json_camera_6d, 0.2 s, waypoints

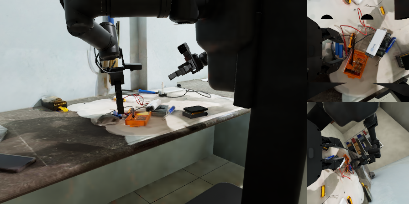R 101 -128 1246, -52 37 -77, -70 33 64, 41. L -143 38 1119, 7 96 27, 18 25 -95, 72. Camera 351, 0 -97 -25
{"right": {"position": [0.101, -0.128, 1.246], "rotation": [-0.489, -0.868, -0.085, -0.698, 0.330, 0.636], "gripper": 0.041}, "left": {"position": [-0.143, 0.038, 1.119], "rotation": [0.981, -0.114, 0.157, 0.182, 0.251, -0.951], "gripper": 0.072}}

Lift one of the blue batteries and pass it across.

{"right": {"position": [0.101, -0.129, 1.246], "rotation": [-0.489, -0.868, -0.084, -0.697, 0.331, 0.636], "gripper": 0.040}, "left": {"position": [-0.142, 0.045, 1.120], "rotation": [0.981, -0.114, 0.158, 0.182, 0.249, -0.951], "gripper": 0.072}}
